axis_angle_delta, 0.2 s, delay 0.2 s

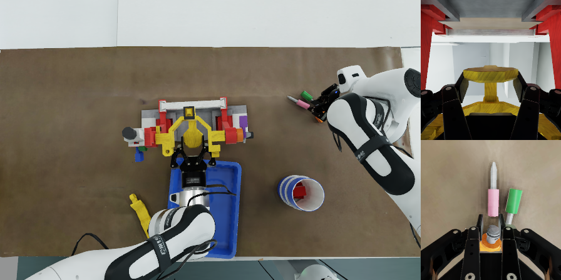R 677 -373 45, 11 23 -97, 88 -48 -2, 27. L 551 61 123, 97 4 -23, -5 100 0, 64. Camera 459 2 858, 12 0 -99, -1 -100 0

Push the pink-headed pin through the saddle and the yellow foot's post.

right position: 0.7 0.6 -2.2; rotation: -0.33 -0.94 -0.05 1.2; gripper: 2.7
left position: 0.0 0.0 0.0; rotation: 0.98 -0.17 0.12 0.1; gripper: 2.4
